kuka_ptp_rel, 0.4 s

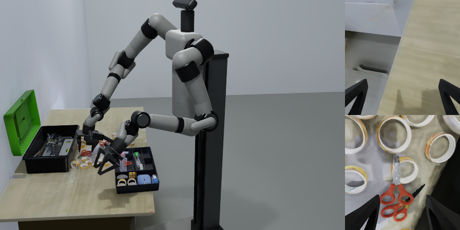R joints -37 30 -70 -83 -14 47 -39, 491 -143 44, 18 -5 -98, 98 -5 18, 56. L joints 21 20 5 -132 3 59 -2, 512 271 151, 74 10 -66, -2 -98 -18, 89. Torso joints 702. Base. Camera 750 1572 836, -36 -87 -34, -92 38 0

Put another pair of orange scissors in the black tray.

R: PTP_REL {A1 2.51, A2 -1.95, A3 1.16, A4 4.19, A5 -1.26, A6 -1.75, A7 1.08}
R: GRIP(56.4)
